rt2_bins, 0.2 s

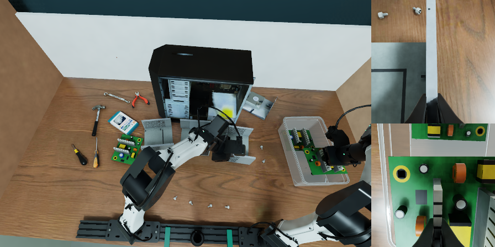R 283 -467 168, 21 3 -98, 10 -100 -1, 6. L 303 -124 105, -2 -66 -75, -99 10 -7, 9. Camera 6 48 870, 50 3 -87, 6 -100 0

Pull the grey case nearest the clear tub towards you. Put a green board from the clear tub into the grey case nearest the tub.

0 128 128 128 128 128 128 254 108 128 127 127 128 129 252
